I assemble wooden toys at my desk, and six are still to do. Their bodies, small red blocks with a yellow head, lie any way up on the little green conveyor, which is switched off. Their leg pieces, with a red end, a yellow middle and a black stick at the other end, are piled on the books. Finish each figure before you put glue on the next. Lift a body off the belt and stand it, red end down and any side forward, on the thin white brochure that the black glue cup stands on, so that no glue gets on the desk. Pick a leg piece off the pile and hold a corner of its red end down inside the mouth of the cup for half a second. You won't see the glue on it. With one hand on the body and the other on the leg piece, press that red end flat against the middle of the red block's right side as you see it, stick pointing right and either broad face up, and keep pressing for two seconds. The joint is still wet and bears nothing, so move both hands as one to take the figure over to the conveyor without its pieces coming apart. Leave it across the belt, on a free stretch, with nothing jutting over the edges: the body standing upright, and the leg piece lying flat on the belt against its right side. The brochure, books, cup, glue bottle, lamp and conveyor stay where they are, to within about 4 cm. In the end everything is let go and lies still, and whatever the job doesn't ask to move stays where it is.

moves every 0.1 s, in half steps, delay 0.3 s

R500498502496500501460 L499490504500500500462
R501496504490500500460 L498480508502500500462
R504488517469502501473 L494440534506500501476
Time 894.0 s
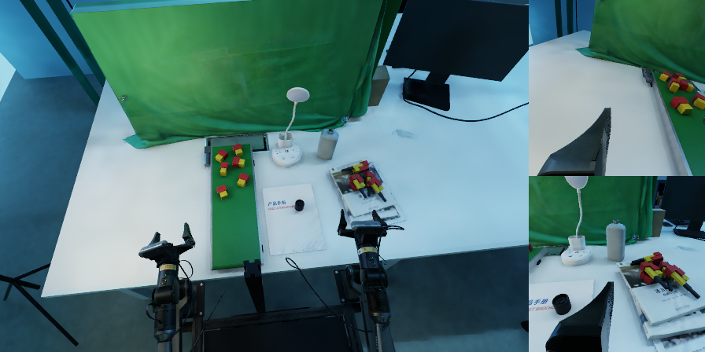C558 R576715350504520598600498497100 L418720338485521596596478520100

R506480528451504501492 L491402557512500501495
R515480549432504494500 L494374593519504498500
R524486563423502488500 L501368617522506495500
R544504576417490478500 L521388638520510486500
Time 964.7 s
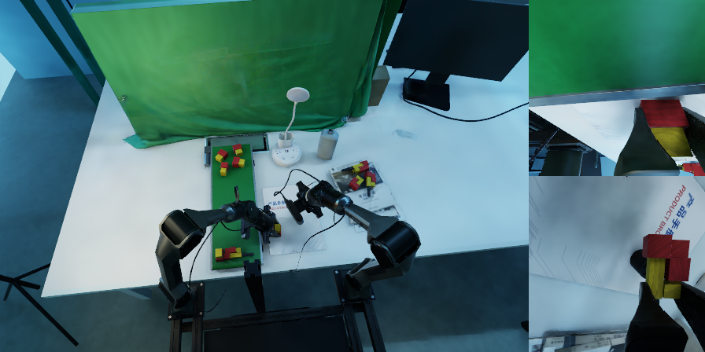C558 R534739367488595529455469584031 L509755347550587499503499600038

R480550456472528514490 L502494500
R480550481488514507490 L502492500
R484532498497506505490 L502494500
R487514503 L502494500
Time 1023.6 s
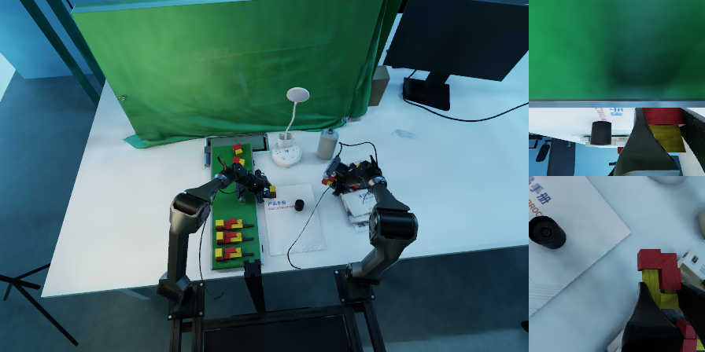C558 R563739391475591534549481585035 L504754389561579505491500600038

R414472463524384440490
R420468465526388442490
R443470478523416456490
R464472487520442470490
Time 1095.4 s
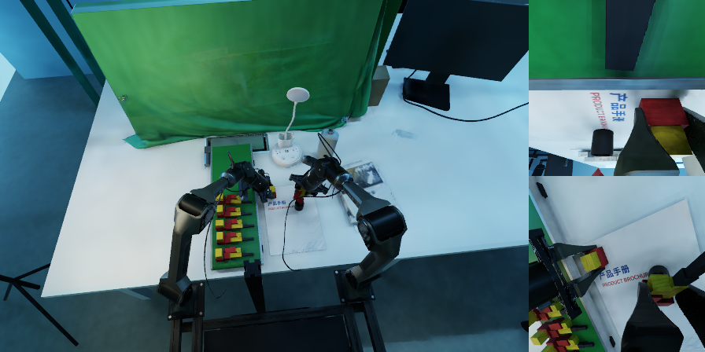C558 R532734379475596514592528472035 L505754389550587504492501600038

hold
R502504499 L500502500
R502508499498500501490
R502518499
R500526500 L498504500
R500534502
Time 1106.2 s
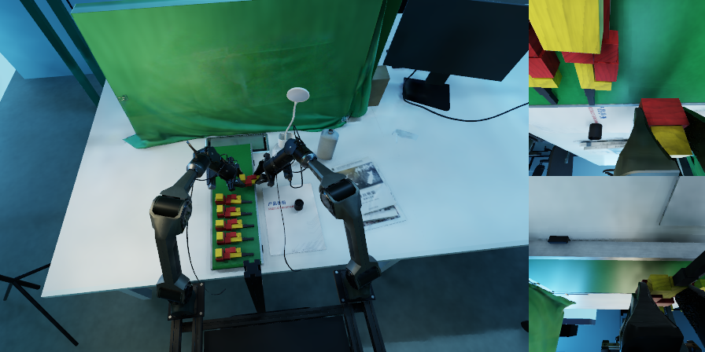C558 R485739397437578493511500401035 L472741395549587505491499600038

R428498491 L459498490
R430496494 L461498491
R436496493 L467498490499502496490
R442498492 L472500489
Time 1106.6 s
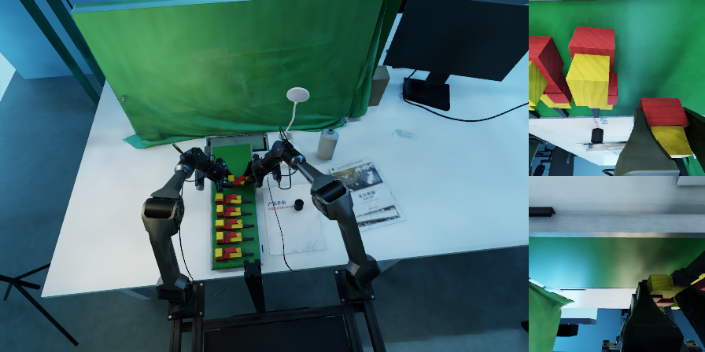C558 R476739396437578494510500401035 L463741394549587505491499600038

R448500492 L480500487497504495490
R461500493 L491500488499504496490
R473510494 L504508491
R481516495 L514516491
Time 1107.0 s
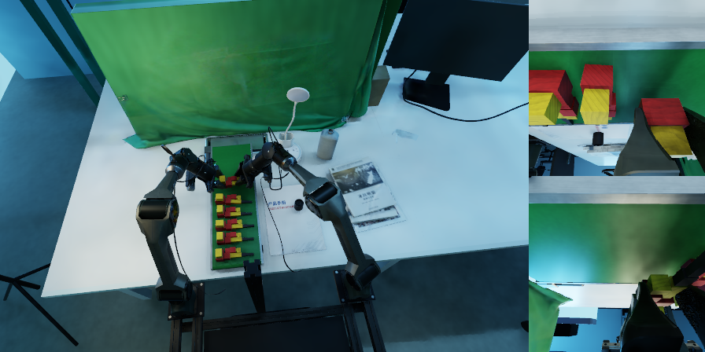C558 R468740396437578494510501400035 L455741394549587506491498600038

R484520498 L516518493
R486522499 L517520496
R487518501 L519516498
R489520502 L519518498499500494490
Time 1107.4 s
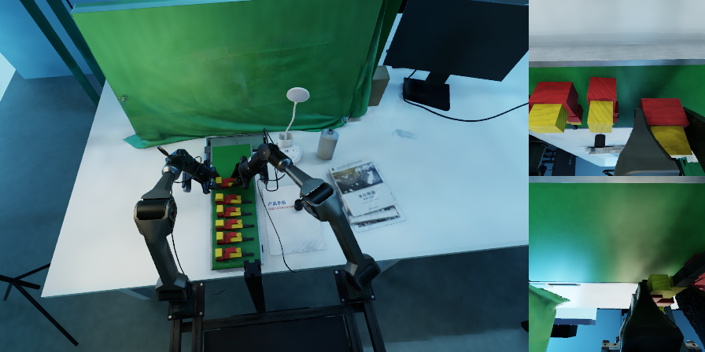C558 R465741395438578493510500401035 L452742393549587505492499600038

R489524502 L519522498
R489526502 L519524498
R487520501 L519518498
R487514501 L519512498
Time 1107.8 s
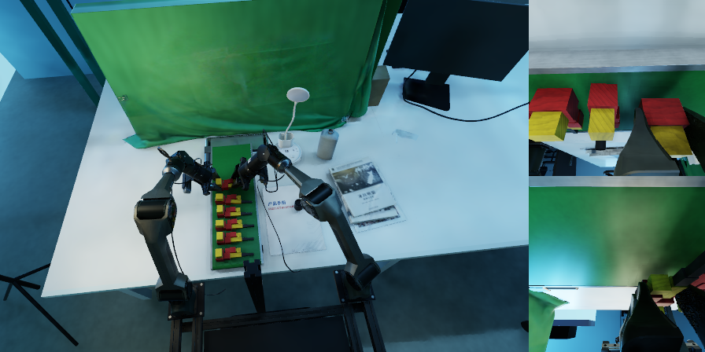C558 R464742394438578493510499401035 L451744392549587505492499600038

R489508502 L518508500
R489508502 L519506498
R489508502 L519506498
R487506501 L518504500
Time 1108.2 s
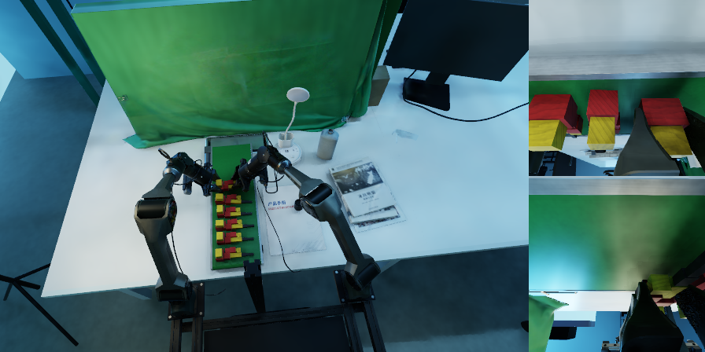C558 R464744394438578493510499401035 L451746392549587505492499600038

R489504502 L516502500
R487502501 L517500498
R488500499 L515498497
R488500499 L515498497
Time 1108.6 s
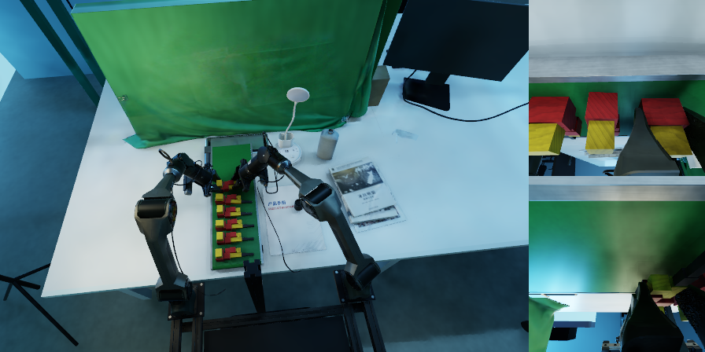C558 R465745394438578493510499401035 L452747393550587505492499600038

R492500500 L509498498
R496500501500500500490 L504500499500500500490
R496508501 L502502499
R496516501 L502504499
R496514499
R496512499
R496510501500500500516 L502500499500502500514
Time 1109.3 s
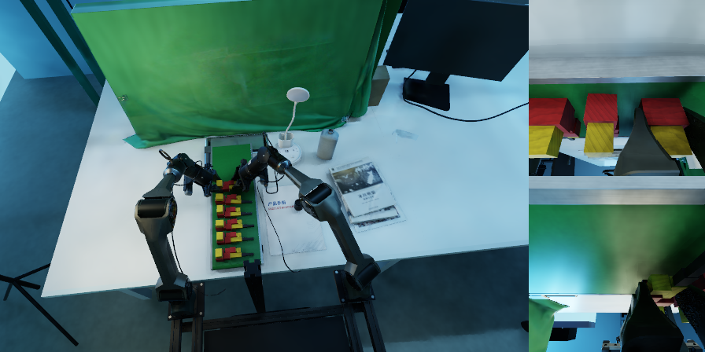C558 R465746395438578493510499401035 L452747393550586505491499600038

R496508501500500500516 L502498500500502500513
R496508501500500500514 L502498500500500500511
R502502509 L492502500
R509498514 L485504501
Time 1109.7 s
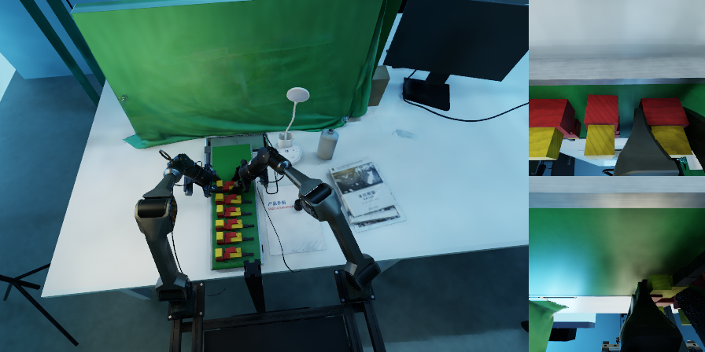C558 R464747394438578492511498401042 L453747392551586505491499600044

R509496514 L485502501
R507496514 L487502501
R508498510 L490502500
R505498505 L494500501
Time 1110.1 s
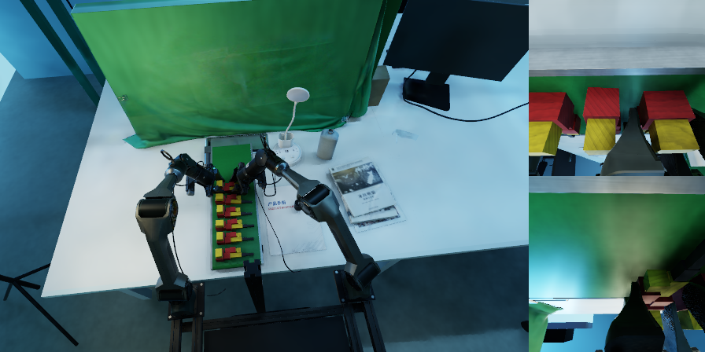C558 R463748392438578491512498401050 L454747392552586505491499600049

R514476501 L488478499
R520452501 L480454497
R529436499 L468422495506498499500
R533426498 L461400493510494500500
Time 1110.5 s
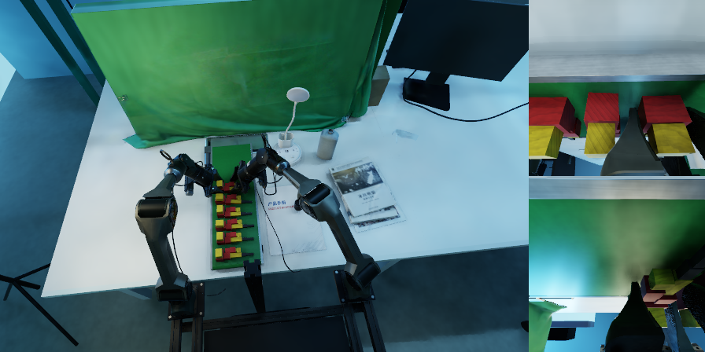C558 R463747394438578492511499401050 L452747392550586505492499600049

R550426489 L465416492510494500500
R566430483 L475440492508494502500
R577436479 L462450485510492502500
R579442478 L446446477514490503500
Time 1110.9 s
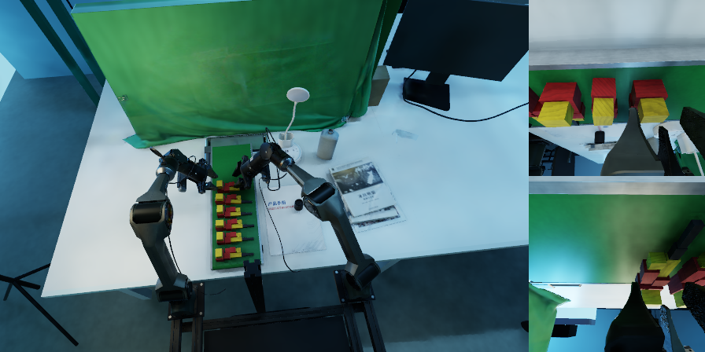C558 R467739395437578494510500401050 L447736392550586509490495599049

R554460480 L433442470516488504500
R531476483 L432444467517490506500
R512490484 L457462475511494505500
R504498484 L481480483506498501500
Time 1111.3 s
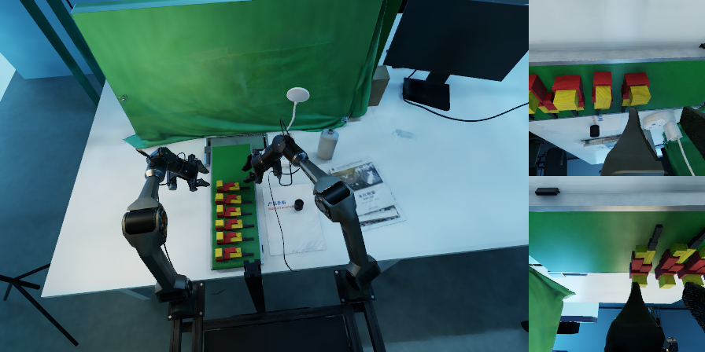C558 R479728394437578495509500400050 L440727391548586518485487598049

R503498486 L497496487
R501496486 L503502488
R501496486 L504502491
R500496490 L506500493
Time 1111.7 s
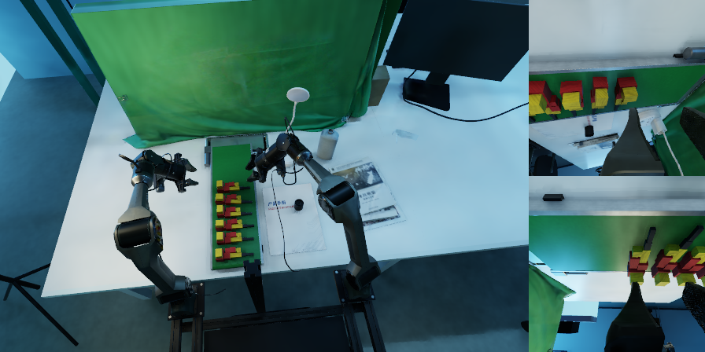C558 R481726394438578495509501400050 L432720389544586527480480596049

R499498494 L505500495
R499498496 L503498495
L503498497
L503500497
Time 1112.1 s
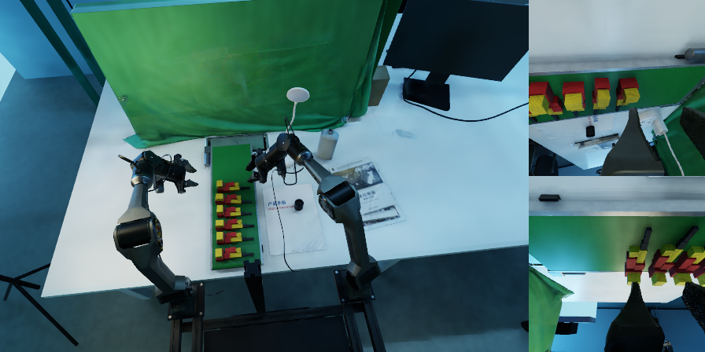C558 R481726393438578493510499401050 L432721388544586526481480596049

hold
hold
hold
hold
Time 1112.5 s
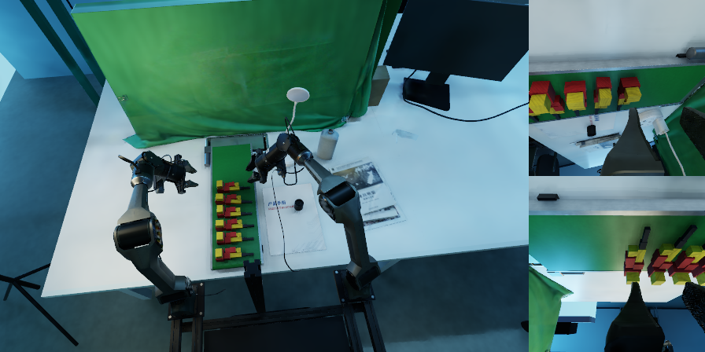C558 R481726392438578493510499401050 L432720387545586526481481596049

hold
hold
hold
hold
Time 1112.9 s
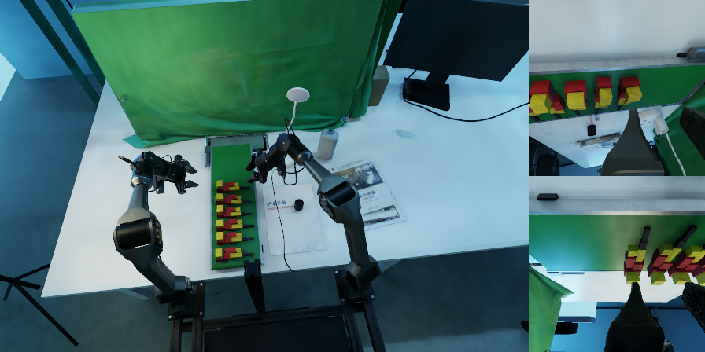C558 R481726392438578493510499401050 L432721387545585526481481596049

hold
hold
hold
hold
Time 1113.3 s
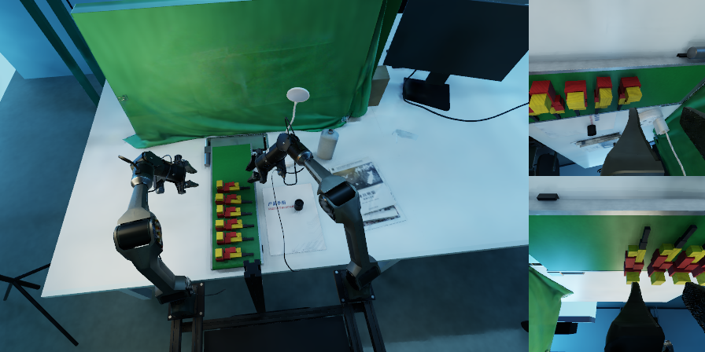C558 R481726392438578493510499401050 L432721387545585526481481596049

hold
hold
hold
hold
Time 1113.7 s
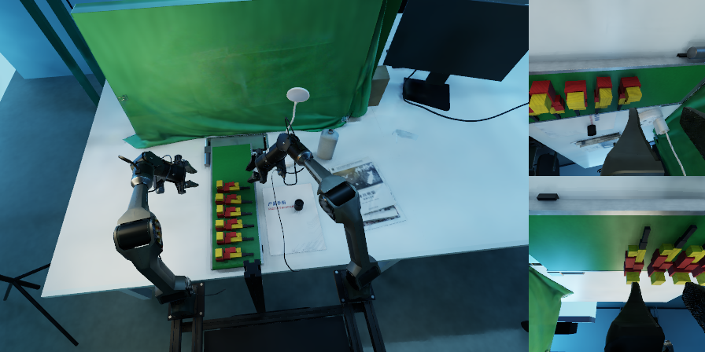C558 R481726392438578493510499401050 L432721387545585526481481596049

done
